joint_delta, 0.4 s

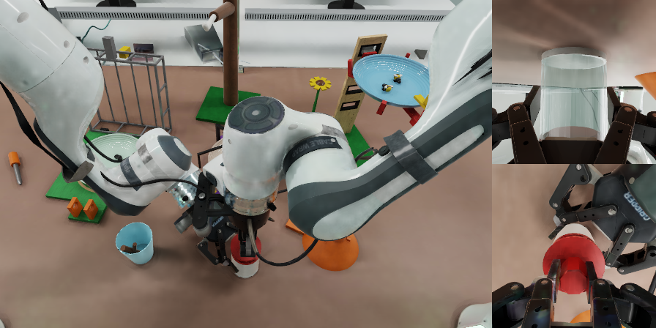R joints 8 21 63 -129 -30 136 4, 170 -21 120, 0 0 -100, 100 0 0, 25. L joints -31 35 -25 -124 -76 133 -29, 168 -22 42, -61 -62 -50, 72 -70 0, 64. Camera -134 6 728, 65 -4 -76, -2 -100 3

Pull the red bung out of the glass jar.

R423444587506575459443475 L500500500500500500500459
